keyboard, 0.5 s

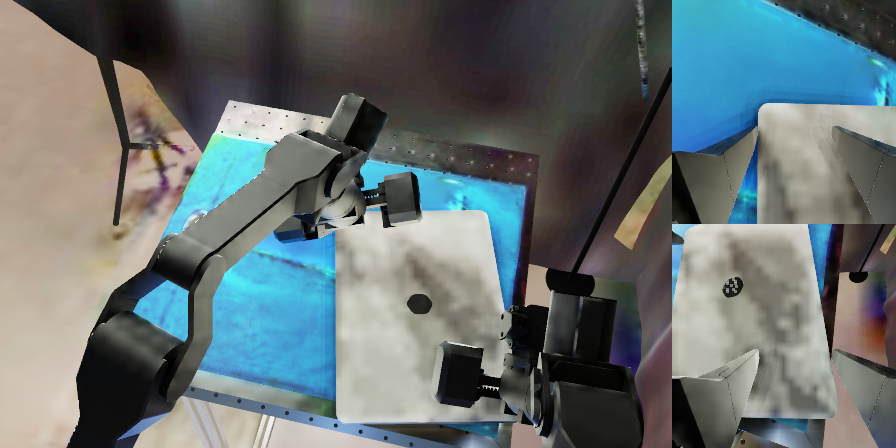R 177 731 339, -16 81 57, 97 24 -6, 68. L 23 730 562, 23 88 41, 97 -25 -1, 69. Camera 762, -1 79 61, 100 1 0

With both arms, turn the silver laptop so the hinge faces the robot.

R> a4 f1 s7 i1 q3 j1 L> d4 r1 s2 l1 x1
